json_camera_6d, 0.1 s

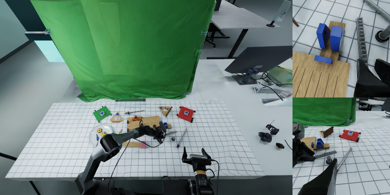R 285 315 715, 11 -51 85, 99 4 -10, 99. L 128 288 909, 63 36 69, 29 71 -64, 26. Camera 899, -1 -65 -76
{"right": {"position": [0.285, 0.315, 0.715], "rotation": [-0.018, -0.859, -0.512, 0.994, 0.041, -0.103], "gripper": 0.099}, "left": {"position": [0.128, 0.288, 0.909], "rotation": [0.721, -0.603, -0.341, 0.289, 0.710, -0.643], "gripper": 0.026}}

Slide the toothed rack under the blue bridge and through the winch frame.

{"right": {"position": [0.285, 0.315, 0.715], "rotation": [-0.018, -0.859, -0.512, 0.994, 0.041, -0.103], "gripper": 0.099}, "left": {"position": [0.127, 0.284, 0.911], "rotation": [0.714, -0.610, -0.344, 0.305, 0.713, -0.632], "gripper": 0.025}}
